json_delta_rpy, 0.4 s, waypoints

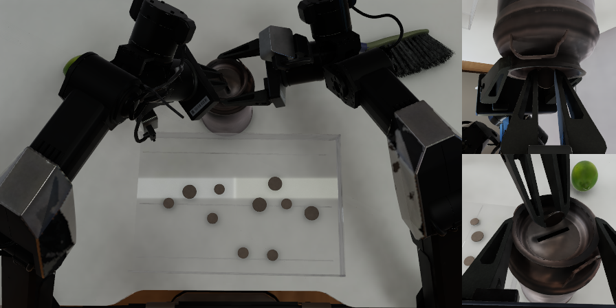R 409 16 154, -9 96 -25, 99 10 1, 70. L 402 32 165, 32 -55 -77, 86 51 0, 17. Camera 103 1 876, 25 1 -97, 0 -100 -1

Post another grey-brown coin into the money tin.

{"right": {"position": {"x": -0.1, "y": 0.0, "z": 0.1}, "grip": 0.61}, "left": {"position": {"x": 0.1, "y": -0.2, "z": -3.8}, "rotation": {"roll": 0.1, "pitch": -0.1, "yaw": 0.2}, "grip": 0.03}}
